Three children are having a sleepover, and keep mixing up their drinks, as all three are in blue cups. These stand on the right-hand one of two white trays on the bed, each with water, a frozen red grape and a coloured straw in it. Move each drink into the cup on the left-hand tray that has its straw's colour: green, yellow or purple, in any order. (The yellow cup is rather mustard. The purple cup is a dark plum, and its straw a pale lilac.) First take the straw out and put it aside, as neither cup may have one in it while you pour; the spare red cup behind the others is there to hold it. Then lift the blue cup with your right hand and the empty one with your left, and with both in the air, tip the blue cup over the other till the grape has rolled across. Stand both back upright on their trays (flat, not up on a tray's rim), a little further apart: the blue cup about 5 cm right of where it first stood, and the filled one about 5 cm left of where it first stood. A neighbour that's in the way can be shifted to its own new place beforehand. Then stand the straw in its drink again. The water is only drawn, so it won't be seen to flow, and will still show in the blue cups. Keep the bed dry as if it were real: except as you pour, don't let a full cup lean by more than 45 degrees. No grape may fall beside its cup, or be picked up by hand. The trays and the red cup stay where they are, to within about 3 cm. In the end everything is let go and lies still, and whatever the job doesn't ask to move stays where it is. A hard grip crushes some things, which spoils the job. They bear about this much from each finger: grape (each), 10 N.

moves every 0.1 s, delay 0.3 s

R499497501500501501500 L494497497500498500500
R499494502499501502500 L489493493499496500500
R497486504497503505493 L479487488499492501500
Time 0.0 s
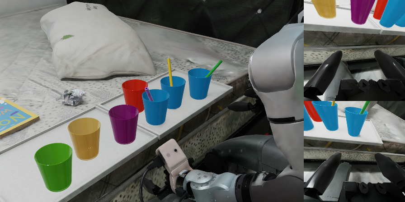C529 R564619468435542564567492574078e618580404 L502631404445538574577487563078e556589345

R497479506496505508493 L472482483498488502500
R497475507495507510485 L468481480498486502500
R497474507494507512489 L468480479497485501500
R497474507493508513484 L468480479497484501500
R497474507493508513489 L467479480497484501500
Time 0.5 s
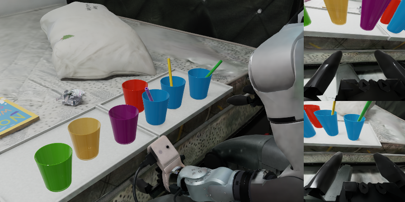C529 R563614469435540565570498572069e617580403 L495626400437538568570490571078e556589344

R496474507493507513485 L466479481498484501500
R498482505496504509490e499501502 L478486488499490501500e493502504
R497482505496505509494 L478486487498490501500
R495481507495505511500 L474485484497488501500
R493478508494506512500 L469482482497486501500
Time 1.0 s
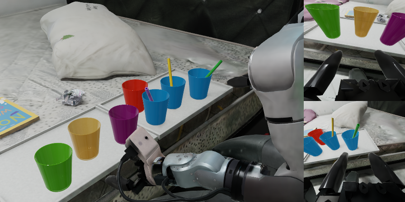C529 R561604472436535568576517563044e615581403 L482619392423540550552495585078e554590345

R496485506496504509500 L478487487498490500500
R495491506497503507500 L480491490499492500500
R494495508497502506500 L480492491499492501500
R493496508497502505500 L479493492499492501500
R495499506497502504500 L483495492498493500500
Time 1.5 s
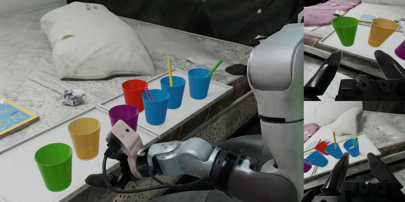C529 R559597475437531571577531556040e613582404 L472613386416541535538498593078e549591348

R498499504498502503500 L489497495499496500500
R498500503 L491499497499497500500
R497500503 L490500499
R496500504499500502500 L489499500500498501500
R496500504 L489499499499497501500
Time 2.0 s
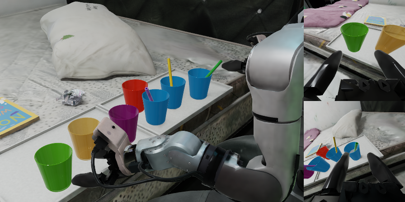C529 R557596477437529572577536552040e610583406 L466612384413541527529500596078e545592351

R496499504499501503500 L489498500500497501500
R496499503 L489498500
R497499503 L491498499
R499499502 L494497499
R499498501 L496495500
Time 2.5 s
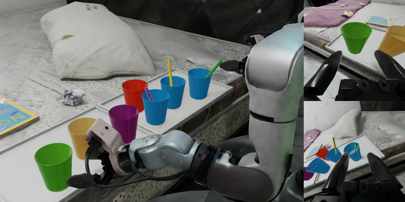C529 R556597479437529572577538552040e609584407 L462613384413542524526500596078e542592353

R499497501 L496495500
R499497500 L496495500
R498498500 L496495500
R499498500 L497496500
R499498500 L498497500
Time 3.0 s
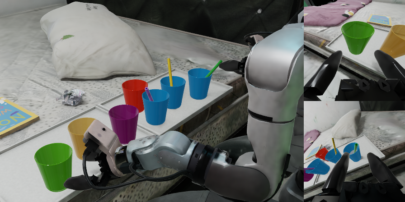C529 R556597479437529572577539551040e608584408 L461613384413543523526500597078e541592353

L499498500
hold
hold
hold
R495501505
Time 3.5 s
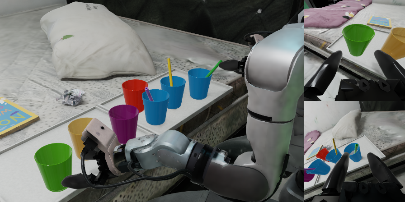C529 R555597479437529572576540551040e608584408 L460612384412541523525500597078e541592353

R491503510
R487508516499500500493
R486512520499500499493
R489511517500501498493
R494510512
R499507506500501498468
R500504503500500499470
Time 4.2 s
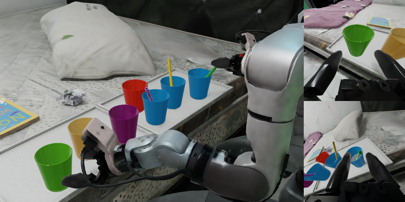C529 R549597485435527571575541552033e604585413 L460612384412541523525500597078e541592353

R501502501500500499484
R501501501500500499493
R500501501500500499493
R500501501500500499493
R501494500501499498493
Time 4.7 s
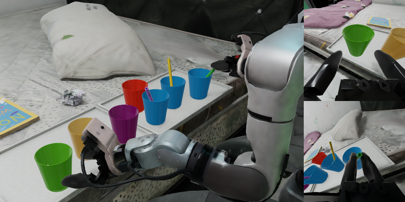C529 R548599487436528572576541551008e602585416 L460612384412541523525500597078e540592353

R501486500502497497493
R501473499504494497493
R500465497505492497493
R499460496505492497493
R498459495504492498493
R494461492503493498493
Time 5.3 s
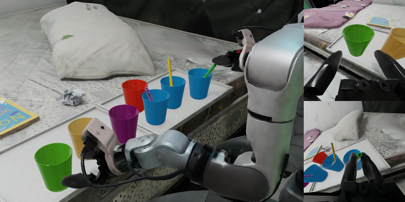C529 R549594487435528570575535556008e604584418 L460612384412541523525500597078e540592353

R490463489502494497493
R482472485502494497493
R476480482503493496493
R470489481503493496493
R465493479503492495493
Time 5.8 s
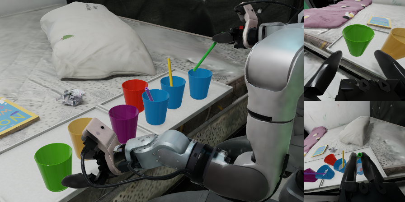C529 R546576485429526565570528566008e604582426 L460612384412541523525500597078e540592353

R463498480503492495493
R463500481504492495493
R463503483504493495493
R462503484504493496493
R461503485504493496493
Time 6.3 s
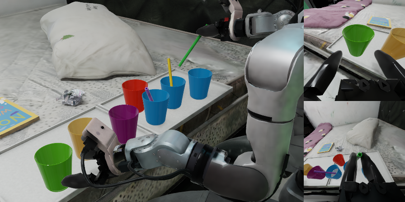C529 R532570477423526558564520574008e594581431 L460612384412541523525500597078e540592353

R461503486505493496493
R461504486505494496493
R463504487505494496493
R474503491503496497493
R479503493502496498493
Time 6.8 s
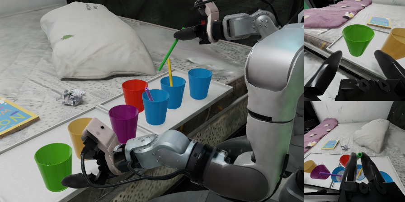C529 R516570471419527552556512582008e586579433 L460612384412541523525500597078e540592353

R479502492502496499493
R479501492503496499493
R481501493503497499493
R488500495
R490500496
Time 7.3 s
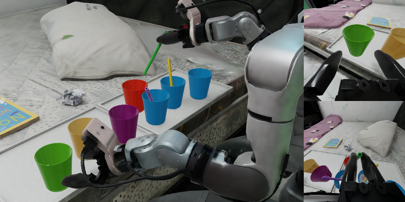C529 R505572467417528547551506586008e580577434 L460612384412541523525500597078e540592353

R491499496
R489498496501499500493
R490498496
R490499496502498500493
R490499496
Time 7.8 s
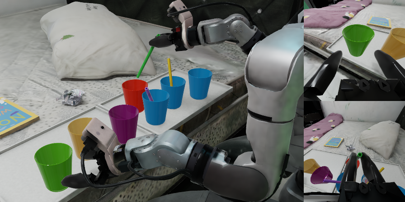C529 R500573465416529546549504587008e577576434 L460612384412541523525500597078e540592353

R492497497
R494497498
R496497498
R497496499
R497495499
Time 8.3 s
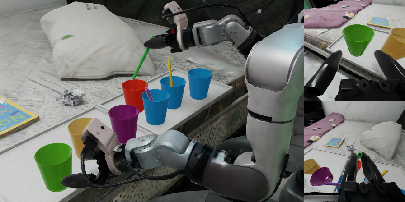C529 R497574464416529545548503588008e575575434 L460612384412541523525500597078e540592353

R497495499
R498497499
hold
hold
hold
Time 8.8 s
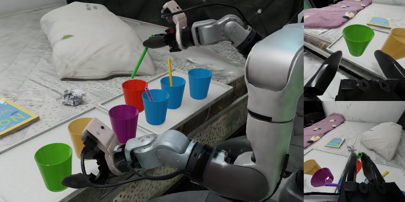C529 R497573464415528545548502588008e575575434 L460612384412541523525500597078e540592353

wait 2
R500507500
R500514499
R499526498
R499534497501500501493
R499537498
R499536499
R499531499
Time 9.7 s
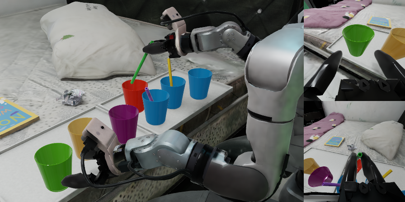C529 R496579463415528545548503588008e576576433 L460612384412541523525500597078e540592353

R499528499
R500519499
R501514500
R501507499500500500529
R501504499500500500529
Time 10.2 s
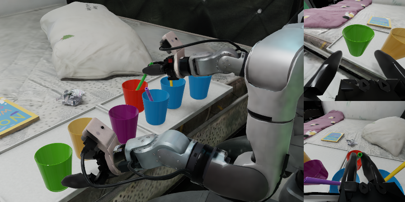C529 R496593463415527546548502588008e579579429 L460612384412541523525500597078e540592353

R500502498500500500521
R501503499
R501503499
R501502498
hold
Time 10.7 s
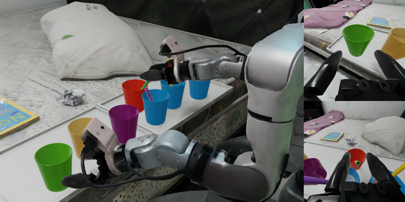C529 R496595463415526546548502588036e579579429 L460612384412541523525500597078e540592353

R506498497
R511494495499501500500
R521493492499504499500
R529492493499506499500
R534495495499508499513
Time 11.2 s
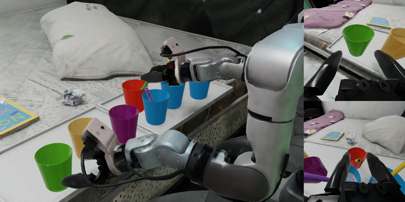C529 R497595462415527546548502588036e581580428 L460612384412541523525500597078e540592353

R534499499499509498513
R534504503499510498523
R534507505499510498517
R534509507498510498522
R534510509499510498514
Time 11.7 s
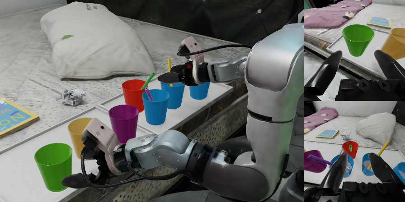C529 R511595461422530555558502582052e590584423 L460612384412541523525500597078e540592353

R534511512499511498507
R534512514499512498500
R533511516499512498500
R534513517498512498500
R533514519498512498500
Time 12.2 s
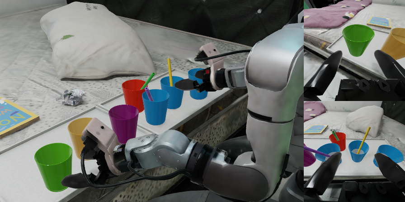C529 R526601463432535565569502572077e599585418 L460612384412541523525500597078e540592353

R530515519498511498500
R521513513498508498500
R516513513498507499500
R513513513498506499500
R513513514498506499500
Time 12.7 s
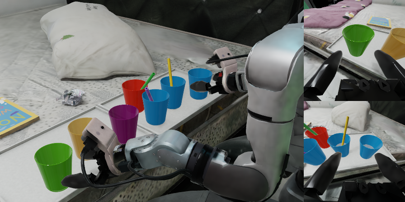C529 R539606470444538574580501560077e604585415 L460612384412541523525500597078e540592353

R511511512498505499500
R508508508498504499500
R504507506498503499500
R502507506
R502508507
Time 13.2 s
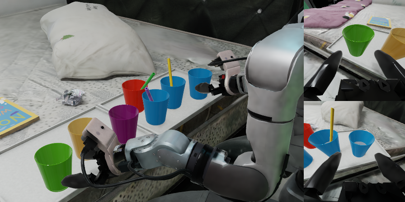C529 R543610476451540578585500553077e603585415 L460612384412541523525500597078e540592353

R502508508499503500500
R502507508499503500500
R502506506
R503505503
R503503502
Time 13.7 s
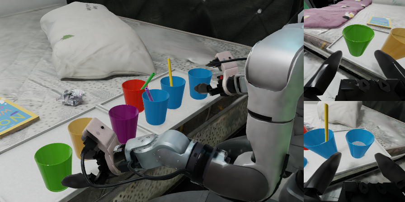C529 R543612479453540579586500551077e602585417 L460612384412541523525500597078e540592353

R503502501
R502502501
R502502501
R502502500
hold
hold
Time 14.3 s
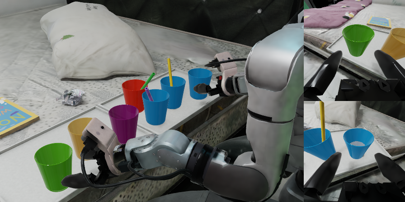C529 R543613480454541579587500550077e600585417 L460612384412541523525500597078e540592353

R499502504 L496502501
R496504508 L491504502
R492509516 L482508504
R489512521 L476511505
R490513521 L476513504
R493513519 L479514503
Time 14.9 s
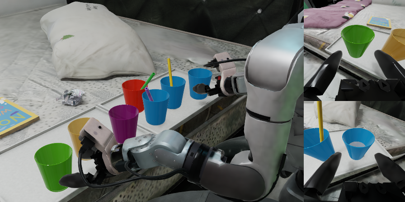C529 R542613482454541579587501550077e599585419 L458612385412541524526500597078e538592354

R496510513 L486511501
R497507510 L490507501
R499503505500500499470 L495503500499499500469
R499501503500500499470 L497500500499499501469
R500499501501500499483 L499500499499500501482
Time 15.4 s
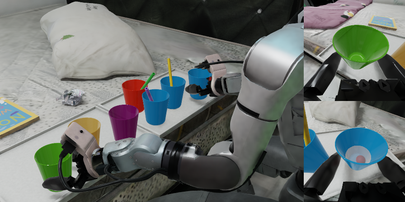C529 R538618489454541579587501550077e592583425 L449617387412542523525500597078e530590358

R500499501501500499484 L499500500499500501485
R499499501501500500484 L500500501500500501485
R499499501501499500484 L500500500500500500485
R499492500501498499490 L502493501500502500490
R499486499501497499490 L503487502500504500490
